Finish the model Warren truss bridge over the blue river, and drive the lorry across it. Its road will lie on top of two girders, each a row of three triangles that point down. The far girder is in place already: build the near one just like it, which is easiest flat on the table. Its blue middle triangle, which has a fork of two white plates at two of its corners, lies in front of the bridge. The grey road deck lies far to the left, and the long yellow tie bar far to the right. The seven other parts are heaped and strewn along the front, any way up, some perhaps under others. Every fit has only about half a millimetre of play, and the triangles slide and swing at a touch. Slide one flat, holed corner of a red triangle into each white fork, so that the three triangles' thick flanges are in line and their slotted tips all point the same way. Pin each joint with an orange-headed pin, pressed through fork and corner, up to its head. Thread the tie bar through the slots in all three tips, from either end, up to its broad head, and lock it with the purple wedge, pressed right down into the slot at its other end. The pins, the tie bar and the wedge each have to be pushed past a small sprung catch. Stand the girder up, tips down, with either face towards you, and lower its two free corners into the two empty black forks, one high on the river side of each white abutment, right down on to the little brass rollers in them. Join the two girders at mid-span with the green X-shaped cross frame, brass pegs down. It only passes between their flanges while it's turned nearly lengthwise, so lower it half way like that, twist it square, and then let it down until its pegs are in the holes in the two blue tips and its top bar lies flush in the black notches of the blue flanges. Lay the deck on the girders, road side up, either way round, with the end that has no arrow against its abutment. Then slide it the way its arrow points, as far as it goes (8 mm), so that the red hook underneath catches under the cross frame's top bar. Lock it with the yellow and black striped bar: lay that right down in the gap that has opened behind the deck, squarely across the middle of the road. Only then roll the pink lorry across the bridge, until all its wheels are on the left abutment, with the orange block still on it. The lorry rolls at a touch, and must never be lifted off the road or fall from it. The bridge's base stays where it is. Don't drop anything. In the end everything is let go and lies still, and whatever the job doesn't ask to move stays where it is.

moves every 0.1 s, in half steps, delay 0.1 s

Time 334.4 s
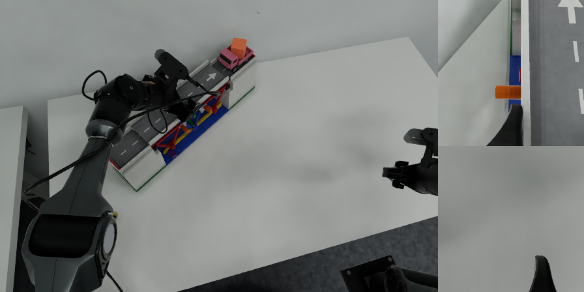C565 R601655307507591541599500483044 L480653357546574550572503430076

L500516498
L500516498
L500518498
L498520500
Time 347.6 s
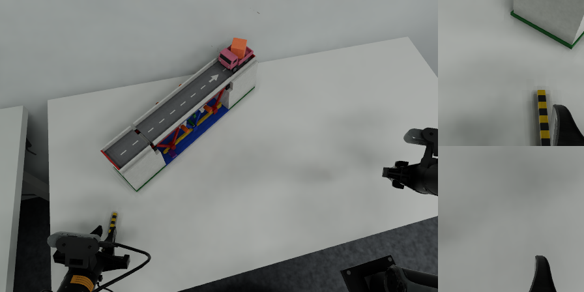C565 R601655307507591541599500483044 L437669280505560580600503491025

L514520485498502493500
L514520485497502495500
L511514488
L506508491
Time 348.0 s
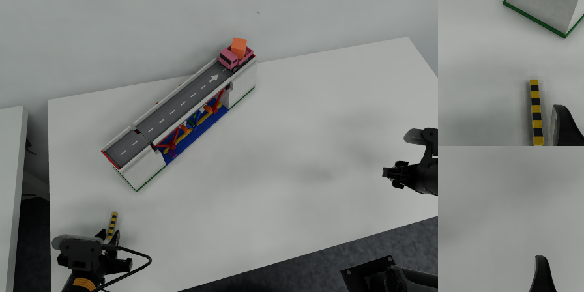C565 R601655307507591541599500483044 L438671278507561579599501490025

L506506493
L505506495
L507506496
L505504495
L505504497
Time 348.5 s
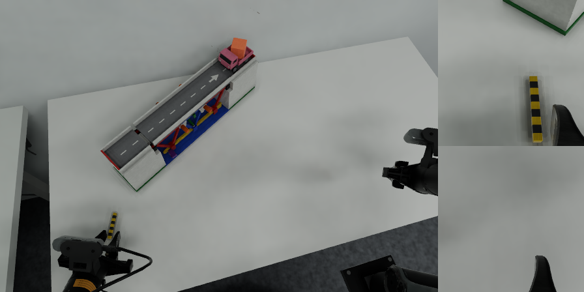C565 R601655307507591541599500483044 L439672278508561579599501490025

L503502497
hold
hold
hold
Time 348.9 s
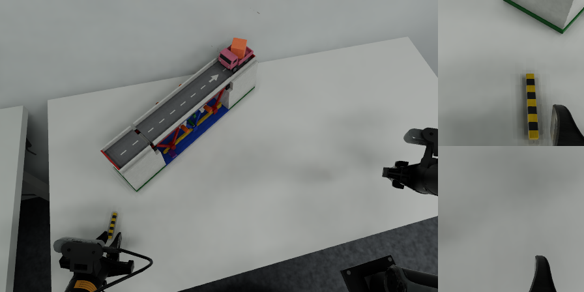C565 R601655307507591541599500483044 L439672277508561579600500490025

hold
L485508521494500499500
L474514539492500498500
L472514538492500500500
L476520531492500500500
L479524526492500500500
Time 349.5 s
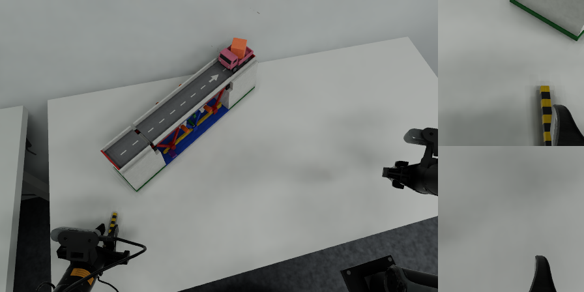C565 R601655307507591541599500483044 L436674282509563577600498490025

L480522524494500501500
L486522515
L490522508
L494518507
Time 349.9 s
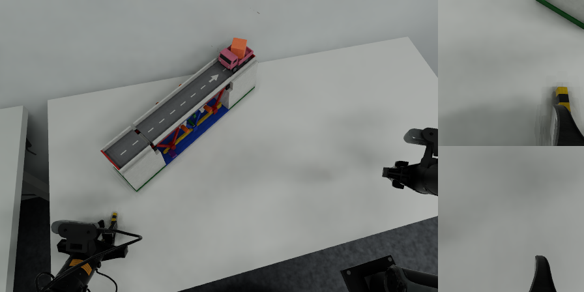C565 R601655307507591541599500483044 L434679284509566574600496491025

L496514507
L497508505
L497508505
L499512504
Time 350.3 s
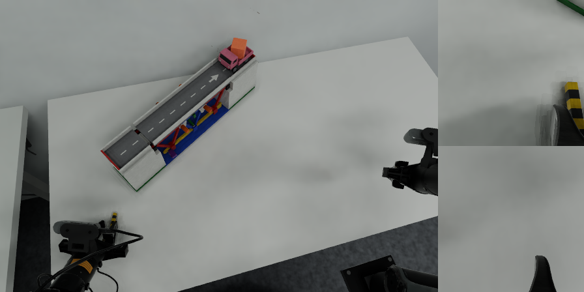C565 R601655307507591541599500483044 L433681285509566575600497491025

L499512504
L500506502
hold
hold
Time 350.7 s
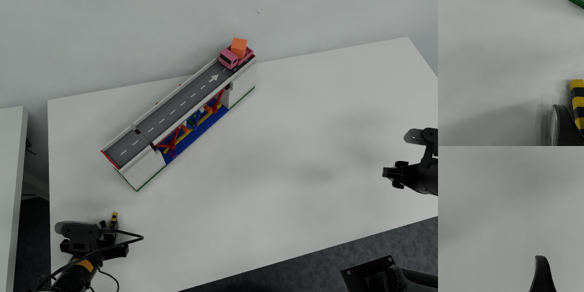C565 R601655307507591541599500483044 L433683285508566575600497491025

hold
hold
L502504500505500503500
L504506501514500503500
L501504502512500503500
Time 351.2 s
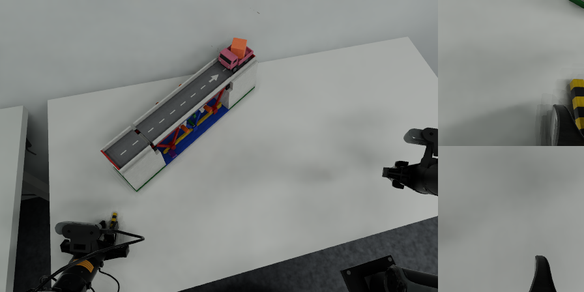C565 R601655307507591541599500483044 L433683285508565576600498491025

L499498504507500504500
L499498504
hold
L500500500500500500475
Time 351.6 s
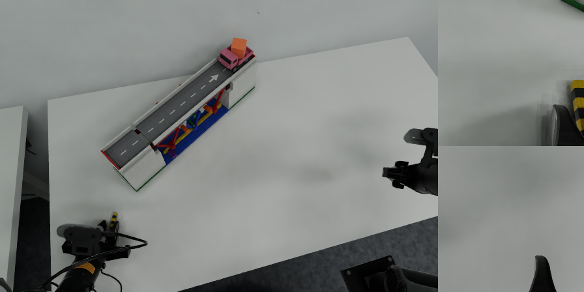C565 R601655307507591541599500483044 L433683286507562578600500491025

L500498500500500500475
L500500500500500500490
L500500500500500500494
L500500500500500500494
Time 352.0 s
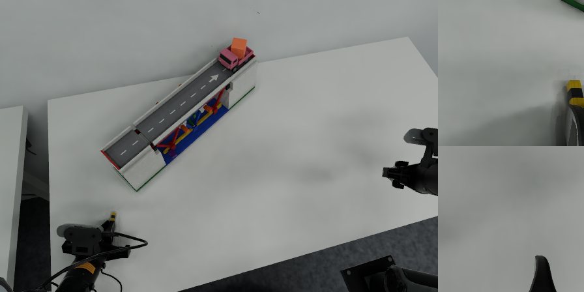C565 R601655307507591541599500483044 L433683286507562578600500491007

L502500500500500500494
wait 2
L498472501496500499494
L496446501492500498494
L493422513495502503494
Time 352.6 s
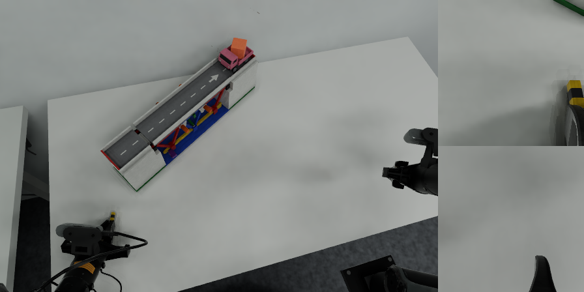C565 R601655307507591541599500483044 L433681286507562578600500491007

L486412523500502510494
L475400541509502521494
L468392554518502527494
L466386564523502530494
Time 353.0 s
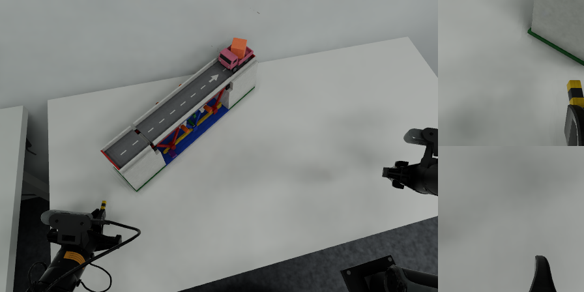C565 R601655307507591541599500483044 L431664292504559581599508490007

L465384568525502533494
L469388577519500531494
L472394582513498530494
L477404593504492524494
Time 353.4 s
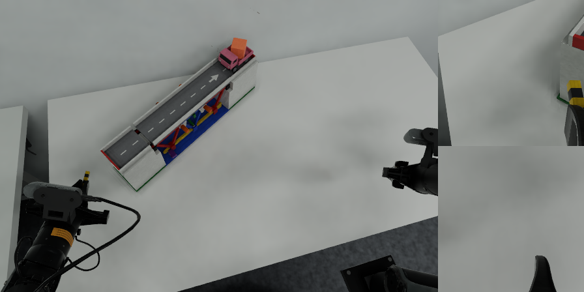C565 R601655307507591541599500483044 L427649303498550587597523489007

L483412601499486520494
L491440586493482511494
L497466569489480503494
L496484540492482498494
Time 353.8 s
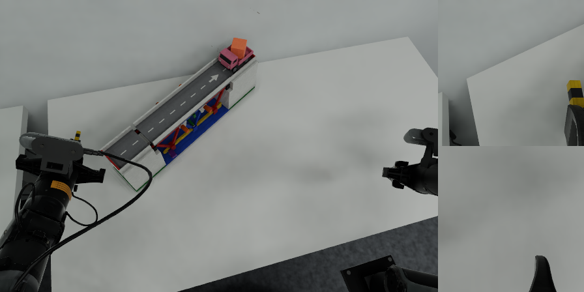C565 R601655307507591541599500483044 L425635319488549587594535493007

L496492524494486499494
L502492527495484497494
L507490539493480494494
L521490550492470490494
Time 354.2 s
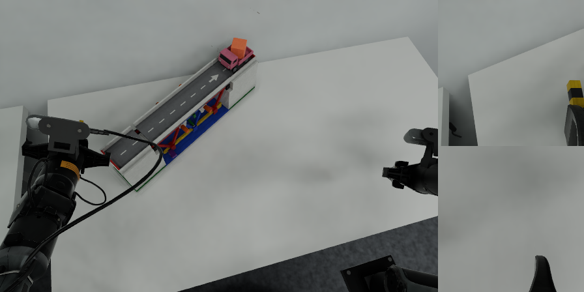C565 R601655307507591541599500483044 L427635324483553583595532498007

L528494554491462487494
L534498545494456484494
L535502535494452484494
L534504521498452483494
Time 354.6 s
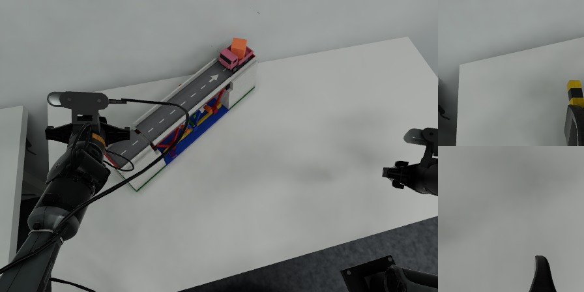C565 R601655307507591541599500483044 L435636334472559575596523517007

L534504512500452484494
L532502504504450484494
L531500499505450487494
L531498491509450488494
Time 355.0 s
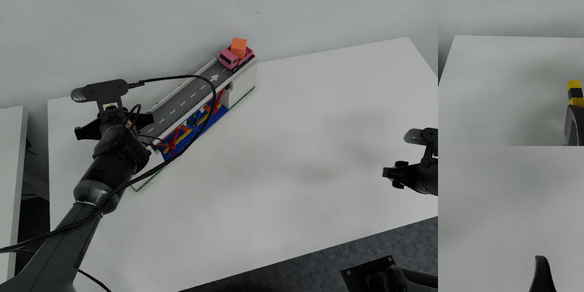C565 R601655307507591541599500483044 L442638335462563568592515537007

L530498487511452488494
L529500482513452489494
L528502480515452489494
L519510482514462493494
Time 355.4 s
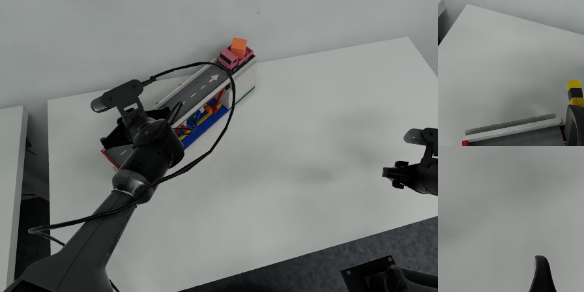C565 R601655307507591541599500483044 L451641333451564559579504562007

L510516486511472497494
L500508492508482502494
L495508495503488503494
L493510496503492505494
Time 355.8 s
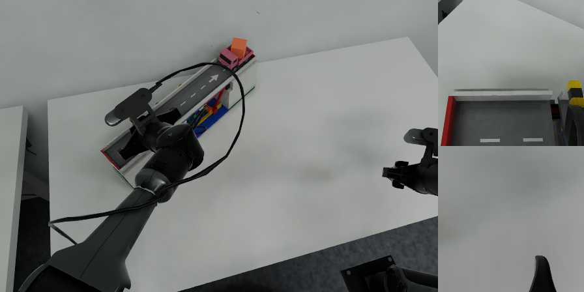C565 R601655307507591541599500483044 L454645332447563556572499569007

L492512498503496505494
L490506498502496507494
L494504501
L496504501
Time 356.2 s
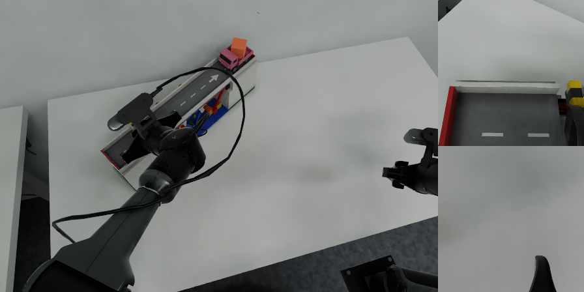C565 R601655307507591541599500483044 L453648331446563555571499571007

L496508501
L498510501
L498506501
hold
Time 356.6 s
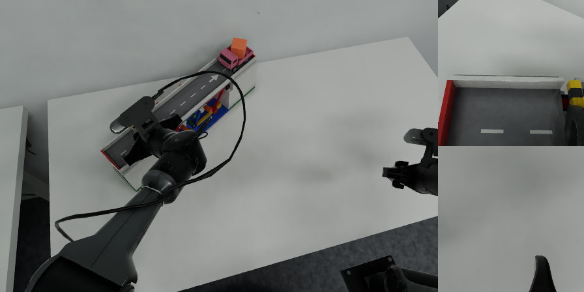C565 R601655307507591541599500483044 L453650331445563555570499571007

L496494501
L495492503
L495492503
L498492501
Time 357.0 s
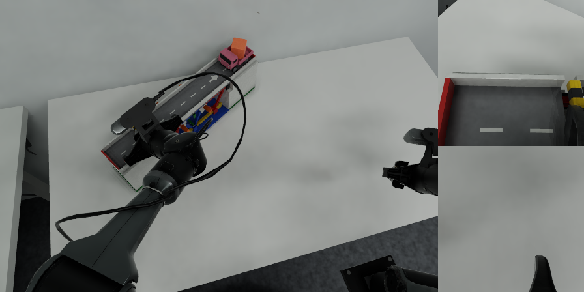C565 R601655307507591541599500483044 L453651331445562555570499571007

L498494500
L498496500
L496498499
L496498499
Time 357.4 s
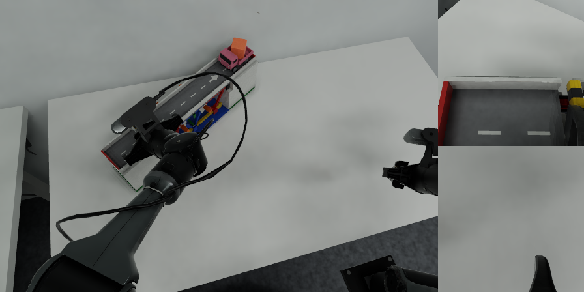C565 R601655307507591541599500483044 L453650331445561556571499571007

L496498499
hold
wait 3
L499502498492500506494
L497506495485500513494
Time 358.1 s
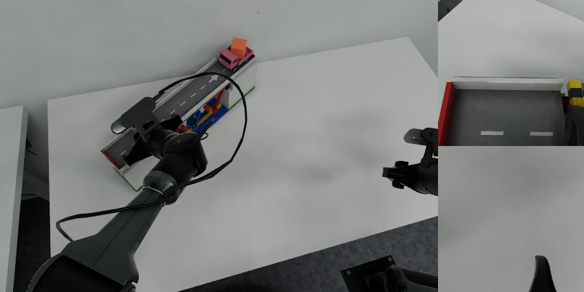C565 R601655307507591541599500483044 L453650331444561556570500571007

L498510491479500518494
L501514488477500519494
L502516490482500514494
L502516492487500509494
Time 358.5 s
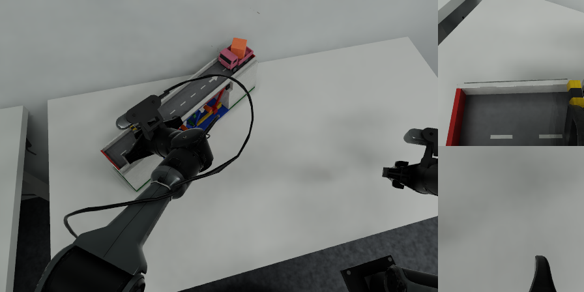C565 R601655307507591541599500483044 L452651330437560550569514571007

L505516497493500502494
L506514499
L510510502
L511506505
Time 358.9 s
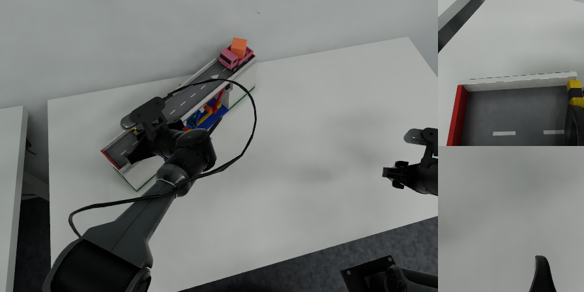C565 R601655307507591541599500483044 L452653330435560547569519570007

L513504505501500496494
L511504505501500494494
L508506502509500488494
L504508499515500481494
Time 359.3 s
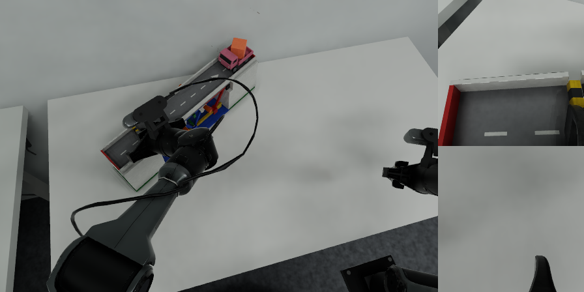C565 R601655307507591541599500483044 L453654331436560548569517571007

L502508499520500478494
L504508499520502476494
L504508501514502483494
L504506501507502487494
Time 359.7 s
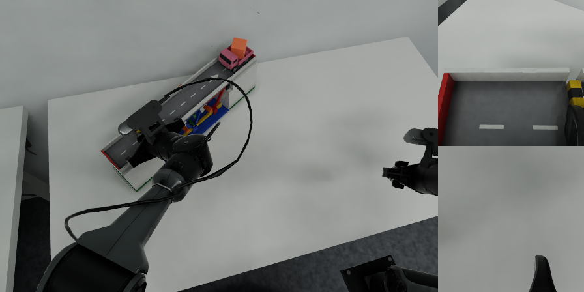C565 R601655307507591541599500483044 L453654331441560553569505572007

L504506501502502492494
L504506501502502492494
L504506501501502494494
L504506501501502494494
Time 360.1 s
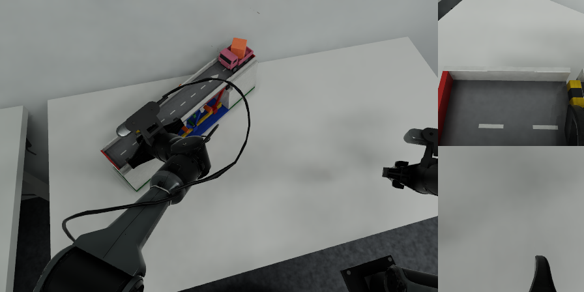C565 R601655307507591541599500483044 L453654331442560555569502572007

L502506499
L502506499
L502506499
L502504499
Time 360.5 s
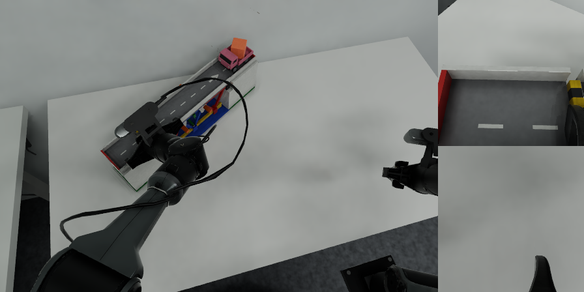C565 R601655307507591541599500483044 L453654331443561555570500572007

L502504499
L502504499
L502504500
L502504500
L502504500
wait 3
L500500500
L498498500
hold
hold
L500498500500500500516
L500496500500500500516
L499496498500500502511
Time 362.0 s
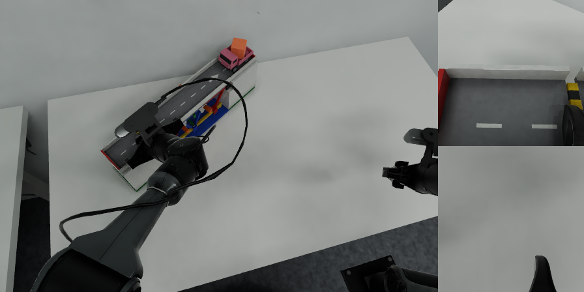C565 R601655307507591541599500483044 L454654331444561556571499571016

L495496495
L495496495
L493496496
L493496496
L495498497
L499488498
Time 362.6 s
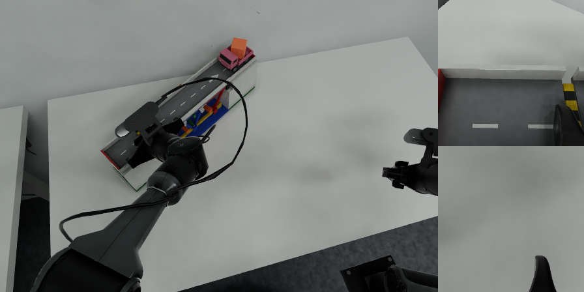C565 R601655307507591541599500483044 L454654331444561556570499571022

L499478498
L500466500
L501452502
L502434507
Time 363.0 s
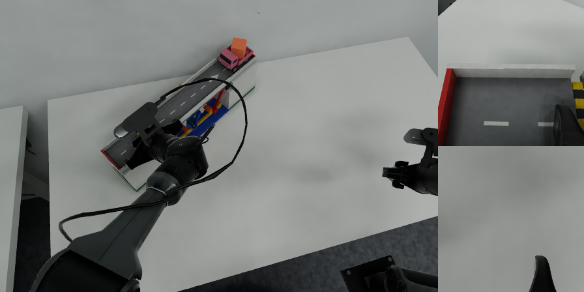C565 R601655307507591541599500483044 L453653330443562553570502572022

L502422509507500498500
L502438509507500498500
L502458507
L502474507
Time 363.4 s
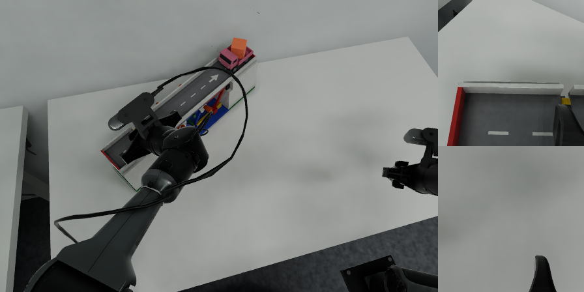C565 R601655307507591541599500483044 L453646330443562554570502572022

L502478509
L502478509
L502478509
L502480507
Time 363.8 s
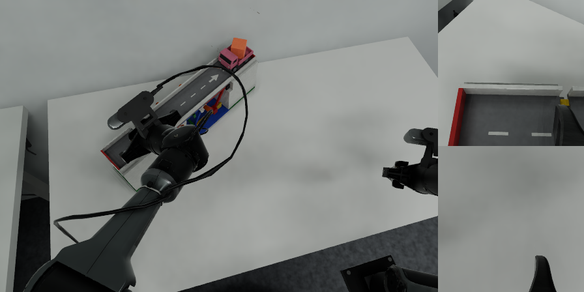C565 R601655307507591541599500483044 L453645330443562554569501572022

L501486504
L499492504
hold
hold
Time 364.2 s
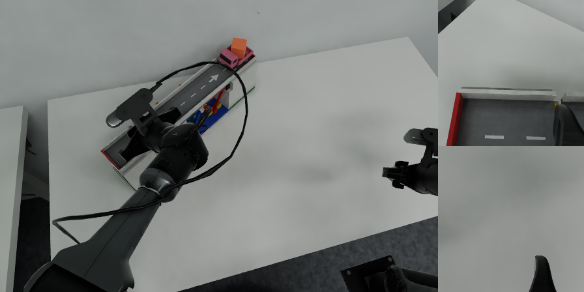C565 R601655307507591541599500483044 L453643331444562555569499572022

hold
R489488526504492501540 L493478496498502500500
R479476551506486501540 L487456493496502499500
R474464572510480502540 L484440490494502499500
R480472555508486502521 L485458492
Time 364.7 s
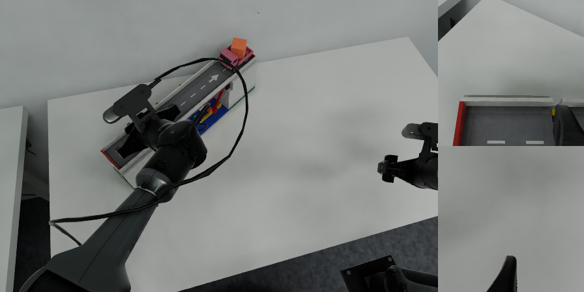C565 R600653311505591542599501487085 L453639331445562556571500570022

R476472556508484502508 L464484479486500497500
R470470563510482502500 L445504466481502495500
R465464574512480501500 L430512456475502492500
R459464576512478503500 L431516452476506490500
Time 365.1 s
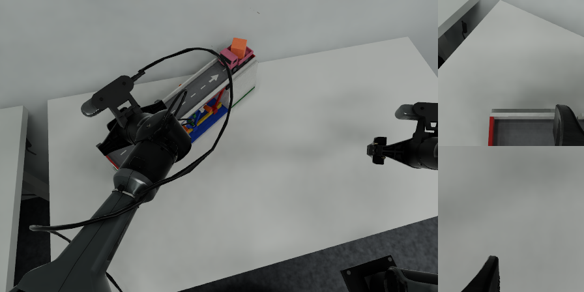C565 R596649321500589545600502496099 L446633327445566551571504571022

R456464578512478503500 L438520450476508488500
R456464578512478503500 L443522449478510488500
R452466577512478503500 L447522446481510487500
R449468574514478503500 L448522442482510487500
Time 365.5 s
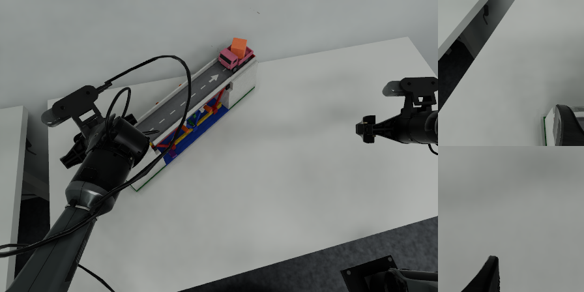C565 R590644333493587549600504507099 L434634317449575543572511568022

R447470571512478503500 L453522441485512486500
R443470571514478503500 L458522438487512486500
R442468570514478503500 L462524437487512485500
R440470568514480503500 L464524436489512485500
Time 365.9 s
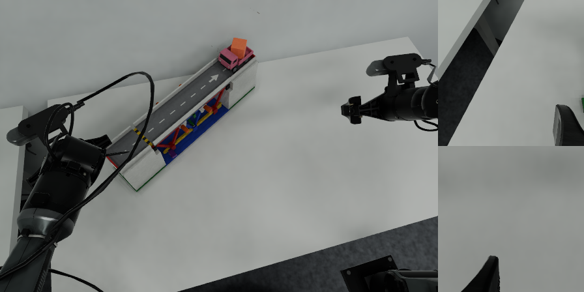C565 R581640344485584552598505520099 L424636306455581537576513563022

R436470567514480503500 L469524435494512484500
R433470564514480503500 L474524432496512484500
R433470562514478503500 L476524432498512485500
R432472559516478504500 L480526431499512485500
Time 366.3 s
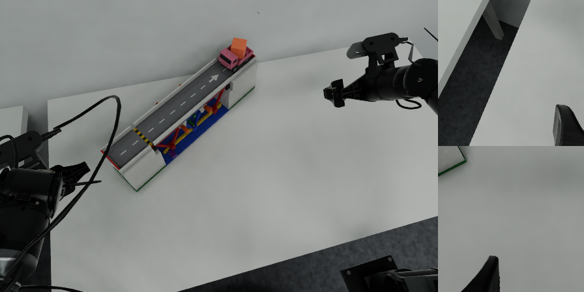C565 R571637355478581555595505531099 L418639293463586534580511558022

R428474558516478504500 L484528430503512486500
R426476556514480503500 L488530431505510489500
R423476553513480505500 L496534433505510489500
R422476551515480506500 L500538434506508491500
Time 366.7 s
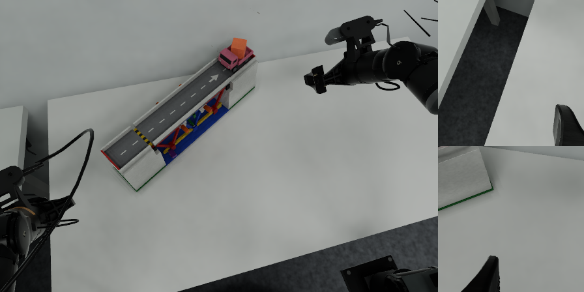C565 R560635364470577556591505542099 L414643280471589535584507553022

R421476546515478506500 L501540436506506491500
R417476543515478506500 L506548442504504491500
R416476541515478506500 L511554445502504490500
R417478537515480506500 L515558448502502490500
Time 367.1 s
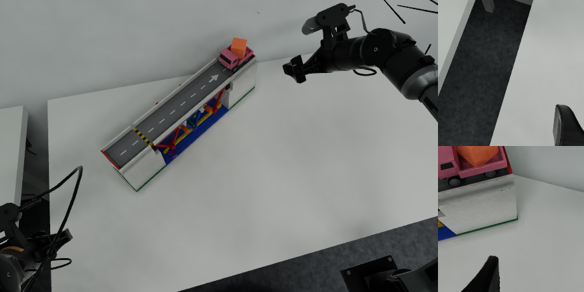C565 R547633371461573556585504553099 L414650267476590535586503550022

R415480535515480506500 L510538469503500495500
R412480532515480506500 L504518491
R412480530515480506500 L499504506504498499500
R413482526515480508500 L498502508504496499500
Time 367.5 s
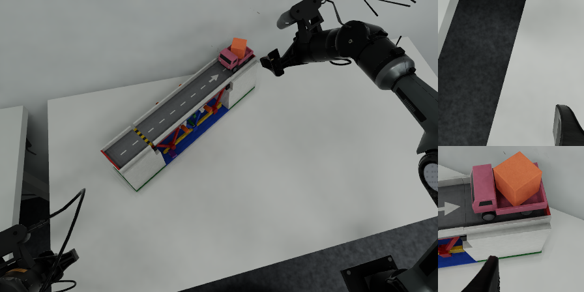C565 R533632376453569555578503562099 L416656261480592535588501548022

R421486522515482508500 L498502508504496499500
R432488518513486505500 L498502508504496499500
R442488517511488505500 L499504506
R464486514509494504500 L501504502
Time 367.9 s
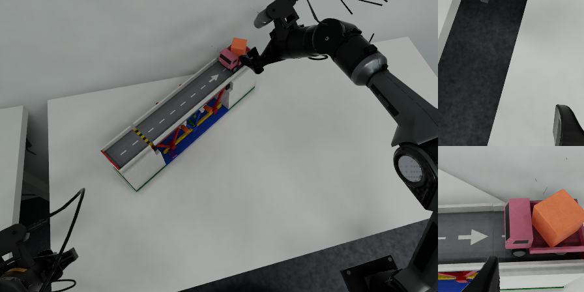C565 R521633379446565554572502570099 L416655262479591536587501549022

R476492513507496504500 L502504500
R480498514505498503500 L500504500
R482500516505500503500
R482500514
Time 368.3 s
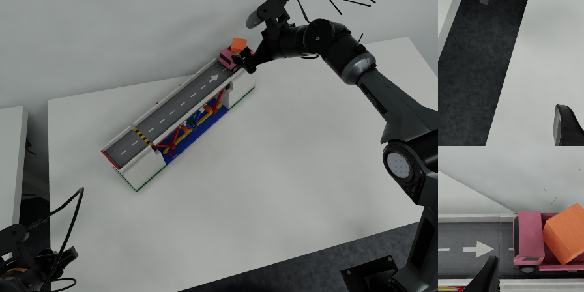C565 R517634381445564553570501571099 L416656262479591537587500550022

R483498512
R485496513
R485496513
R486494513
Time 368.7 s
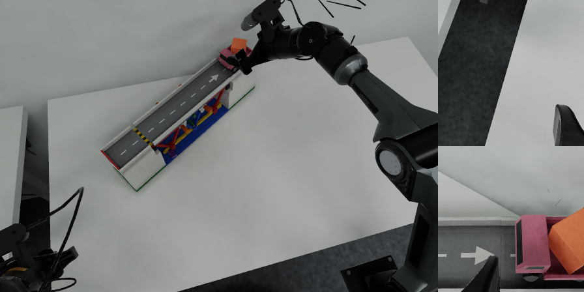C565 R515637382444564553570501572099 L416656262479591536587500550022

R491490510
R494488507
R495486505
R495484505
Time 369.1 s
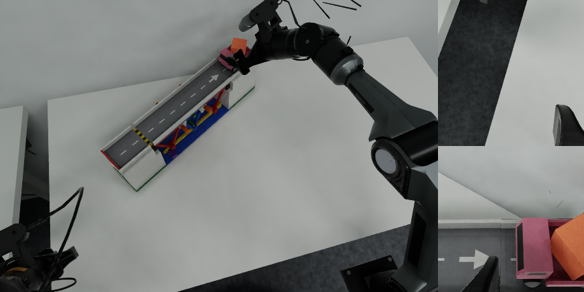C565 R514638383444564553570501572099 L416656262479591536587500550022

R495486505
R497486505
R497488503
R498492501
R498494501
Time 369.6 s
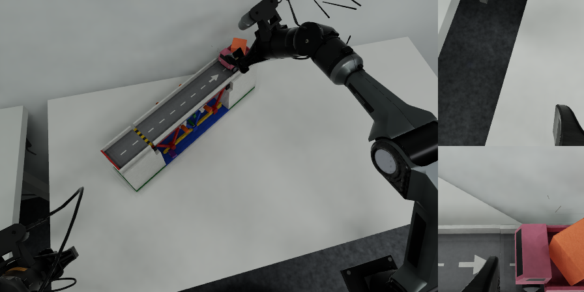C565 R514637384444562554570501571099 L416656262479591536587500550022

R500494500
hold
hold
hold
